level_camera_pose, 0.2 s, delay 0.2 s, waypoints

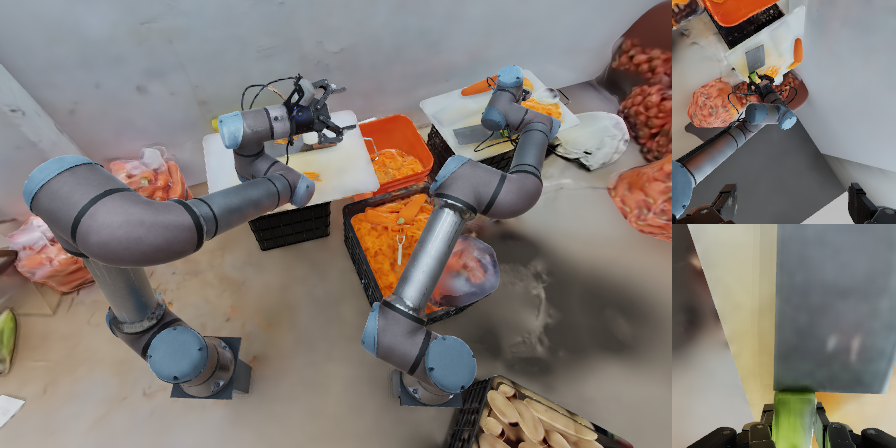R 670 1038 972, 41 91 10, -23 -1 97, 34. L 41 651 687, 90 15 40, -26 -55 79, 88. Camera 1441, 1 88 48, 100 -1 0
R668759493541591510477499597034 L510663422590515540474445579088

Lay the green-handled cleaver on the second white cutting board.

R667764493540591510477499597000 L510663422591514540473445579087
